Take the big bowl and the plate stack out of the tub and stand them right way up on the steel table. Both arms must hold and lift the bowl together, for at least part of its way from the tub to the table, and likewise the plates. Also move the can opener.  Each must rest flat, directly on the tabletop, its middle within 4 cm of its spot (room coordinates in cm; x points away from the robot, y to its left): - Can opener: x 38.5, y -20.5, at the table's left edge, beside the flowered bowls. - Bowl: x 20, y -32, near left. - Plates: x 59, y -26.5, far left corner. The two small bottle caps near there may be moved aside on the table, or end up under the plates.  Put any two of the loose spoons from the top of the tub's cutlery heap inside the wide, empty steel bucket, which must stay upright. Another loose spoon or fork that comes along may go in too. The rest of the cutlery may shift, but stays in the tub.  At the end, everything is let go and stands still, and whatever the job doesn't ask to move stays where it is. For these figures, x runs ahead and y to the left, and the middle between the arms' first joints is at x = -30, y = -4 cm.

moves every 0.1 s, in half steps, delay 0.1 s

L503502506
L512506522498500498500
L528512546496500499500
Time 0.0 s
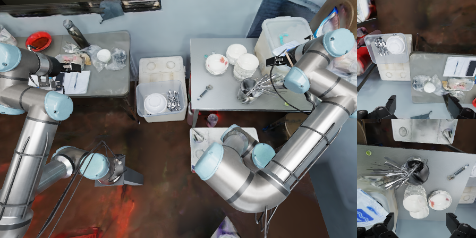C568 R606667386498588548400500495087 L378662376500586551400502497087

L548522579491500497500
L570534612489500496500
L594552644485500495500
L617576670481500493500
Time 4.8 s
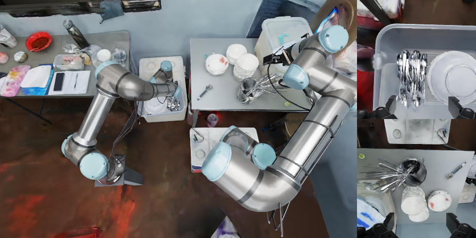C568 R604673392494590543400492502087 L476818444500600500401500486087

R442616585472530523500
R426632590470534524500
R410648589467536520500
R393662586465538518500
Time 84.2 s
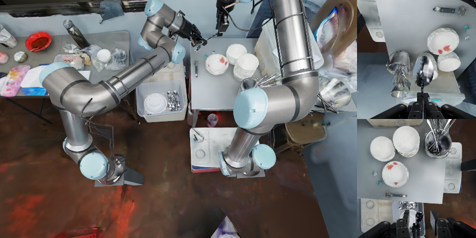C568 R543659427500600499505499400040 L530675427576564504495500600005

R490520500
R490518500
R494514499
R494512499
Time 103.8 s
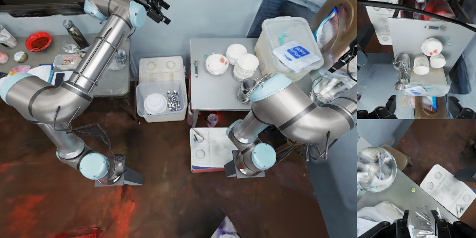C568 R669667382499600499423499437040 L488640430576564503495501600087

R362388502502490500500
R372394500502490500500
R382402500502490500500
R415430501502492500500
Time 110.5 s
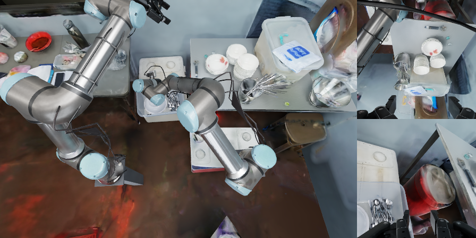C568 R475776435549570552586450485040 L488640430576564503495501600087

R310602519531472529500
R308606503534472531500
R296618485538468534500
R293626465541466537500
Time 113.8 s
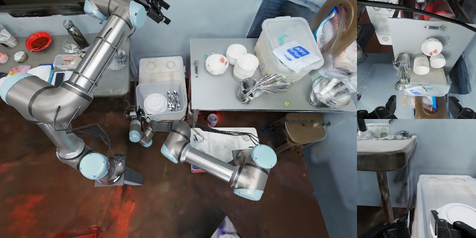C568 R410827414488538592599500513040 L488640430576564503495501600087

R502522512
R504520510
R503516508
R503514508
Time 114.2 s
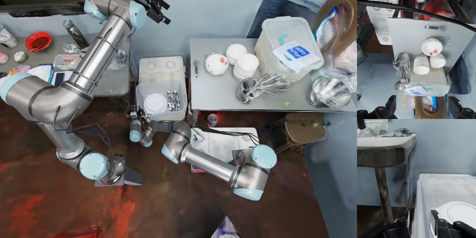C568 R410830415488538592599500513040 L488640430576564503495501600087

R503514508
R503512508
R503512508
R503512508
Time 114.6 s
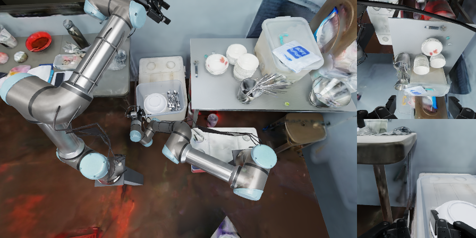C568 R410831416488538592599500513040 L488640430576564503495501600087

R501512508
R501510506
R501508506
R503508506
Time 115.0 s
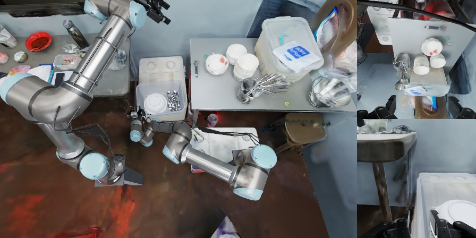C568 R410832416488538592599500513040 L488640430576564503495501600087

R503508506
R503508506
R503508506
R503508506
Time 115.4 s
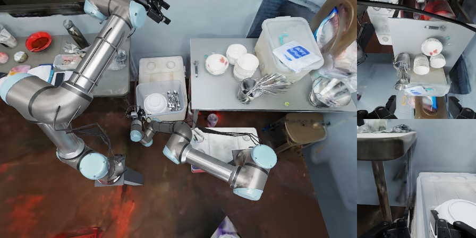C568 R410833417488538592599500513040 L488640430576564503495501600087

R503510506
R503510506
R503510506
R503508506
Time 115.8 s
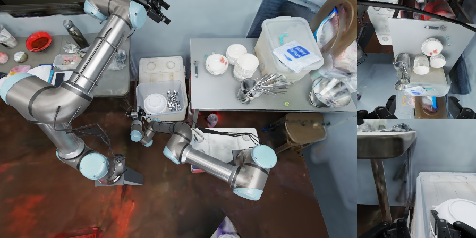C568 R410834417488538592599500513040 L488640430576564503495501600087

R503506504500500498460
R503504504500500498460
R503502504500500498460
hold
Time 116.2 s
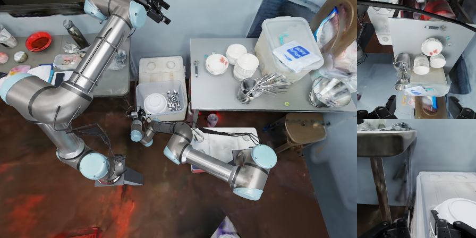C568 R410835417488538592599500513025 L488640430576564503495501600087

R502502502500502500475
R500502502500500500483
R500500502500500500483
R500500500500500500483
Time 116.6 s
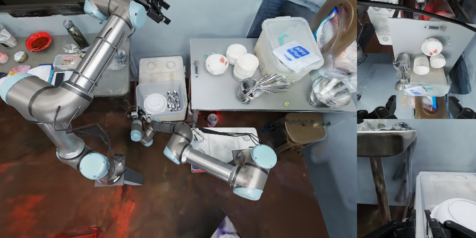C568 R410835417488538592599500513017 L488640430576564503495501600087

R502500500
hold
hold
hold
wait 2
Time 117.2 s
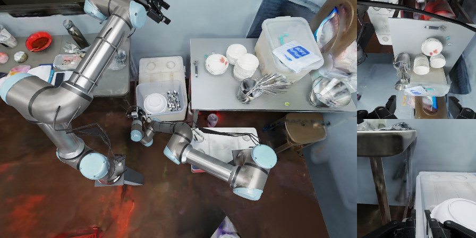C568 R410835417488538592599500513017 L488640430576564503495501600087

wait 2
L503514508
L509554529495498505500
L521616563490494514500
L530698600484490523500
L537780632477486532500
L531738608481488528500
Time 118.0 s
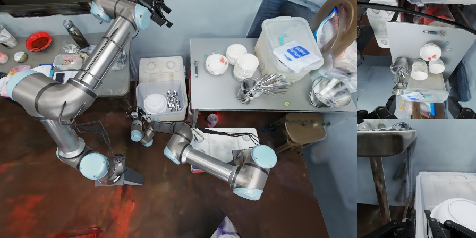C568 R410835417488538592599500513017 L491655439572569502492505600087

L531800618478486534500
L521728586482490527500
L517804595478488536500
L512736569484492527500
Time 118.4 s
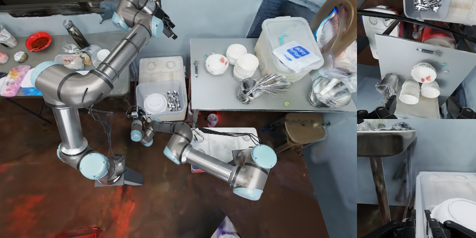C568 R410835417488538592599500513017 L494684450564577500486511598087

L505822576478490536500
L501754555483492529500
L489840555478490538500
L490766536483492531500
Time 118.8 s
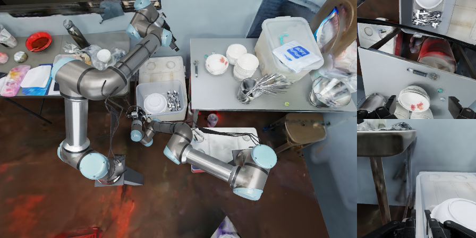C568 R410835417488538592599500513017 L494717459553585496481517597087

L490700524488494522500
L477770518485492531500
L480712512488494524500
L462814501482492538500
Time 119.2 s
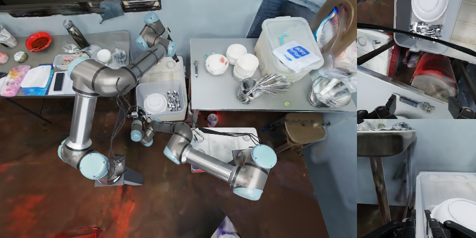C568 R410835417488538592599500513017 L492751463541591491474521594087

L467752498485494531500
L446826479483494540500
L456752479485496531500
L434808461482496538500
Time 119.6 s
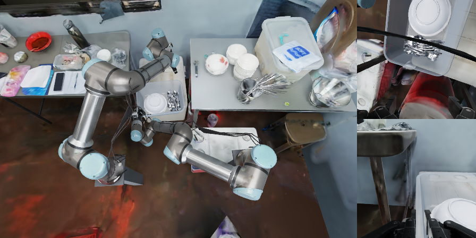C568 R410835417488538592599500513017 L487785463527595485469523592087

L447734467487498529500
L428778448486498535500
L444708457490498526500
L429738441487498531500
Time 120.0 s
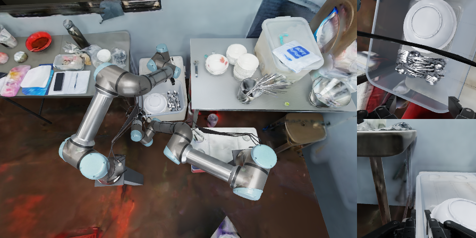C568 R410835417488538592599500513017 L480816458515597480464524590087

L421740431487498533500
L435690442490500526500
L437676442490500524500
L451632454493500517500
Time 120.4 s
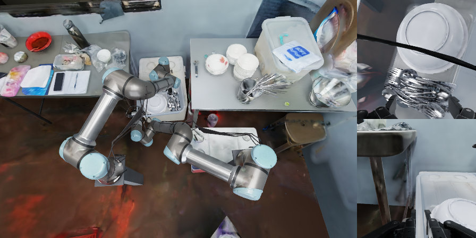C568 R410835417488538592599500513017 L472842451503597476461524589087

L466592467496500513500
L480558479497500509500
L490532488
L495516493
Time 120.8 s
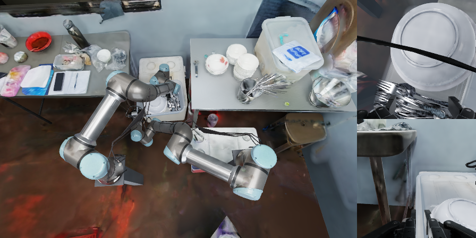C568 R410835417488538592599500513017 L468852447498596474460523589087

L497510496
L500506498
L500504498
hold
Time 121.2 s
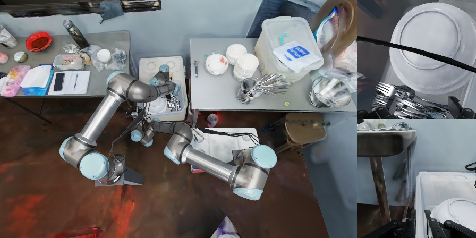C568 R410835417488538592599500513017 L467853447498596474460523588087

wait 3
L501508504
L499518506
L500526510
L498532511
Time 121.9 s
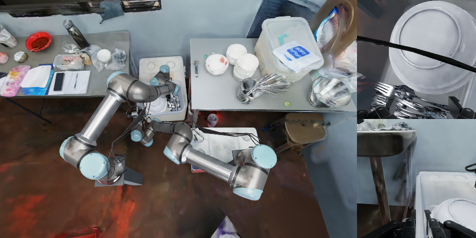C568 R410835417488538592599500513017 L468854447498596474460523589087

L497526509
L495528509
L495526507
L497524507
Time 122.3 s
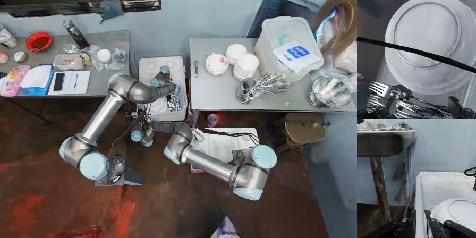C568 R410835417488538592599500513017 L468858448498596474460523589087

L497524505
L496524503
L496524503
L496520501
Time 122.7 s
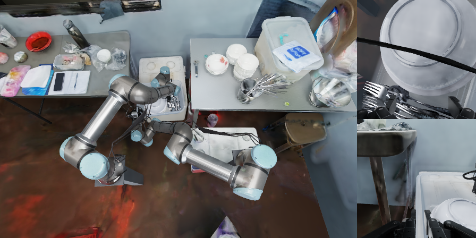C568 R410835417488538592599500513017 L468860449498596474460523589087

L496518503
L496516503
L498516502
L498512500
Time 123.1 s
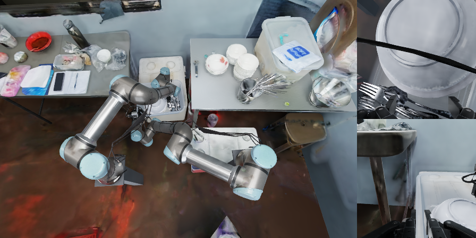C568 R410835417488538592599500513017 L468863449498596474460523589087

L496510499500498500500
L495508497500496500500
L495506495500494500500
L495506493500494500500
